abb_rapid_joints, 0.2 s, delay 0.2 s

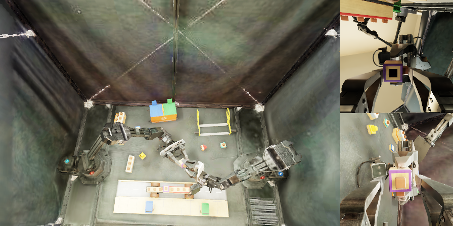R joints 25 -4 50 -106 54 62, -4 -60 169, 47 84 -27, 36 10 93, 47. L joints 25 37 9 -103 86 -51, 9 -56 167, -81 -58 11, 57 -81 -13, 42. Camera -224 7 1240, 44 1 -90, 3 -100 0
T_ROB_R: MoveAbsJ [24.8,-3.7,49.6,-105.6,54.0,61.7], vmax, fine, tool0;
T_ROB_R: g_MoveTo 47.4;
T_ROB_L: MoveAbsJ [24.8,36.8,9.1,-102.7,86.3,-50.9], vmax, fine, tool0;
T_ROB_L: g_MoveTo 41.9;

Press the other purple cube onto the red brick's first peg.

T_ROB_R: MoveAbsJ [24.5,-2.9,49.1,-105.6,54.2,62.1], vmax, fine, tool0;
T_ROB_R: g_MoveTo 0.0;
T_ROB_L: MoveAbsJ [24.9,35.9,9.1,-103.0,86.4,-51.4], vmax, fine, tool0;
T_ROB_L: g_MoveTo 0.0;
